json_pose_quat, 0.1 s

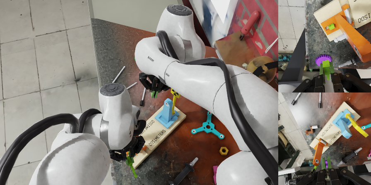R 536 -128 261, -13 20 -97, -26 -95 -16, 6. L 372 3 134, -27 -4 -96, 16 -99 0, 15. Camera 2 62 1208, 50 -13 -86, -25 -97 0
{"right": {"position": [0.536, -0.128, 0.261], "rotation": [0.090, -0.985, 0.127, 0.076], "gripper": 0.006}, "left": {"position": [0.372, 0.003, 0.134], "rotation": [0.011, 0.987, 0.082, -0.138], "gripper": 0.015}}

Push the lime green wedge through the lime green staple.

{"right": {"position": [0.521, -0.131, 0.243], "rotation": [0.111, -0.969, 0.204, 0.086], "gripper": 0.001}, "left": {"position": [0.379, 0.028, 0.137], "rotation": [0.021, 0.978, 0.159, -0.136], "gripper": 0.000}}
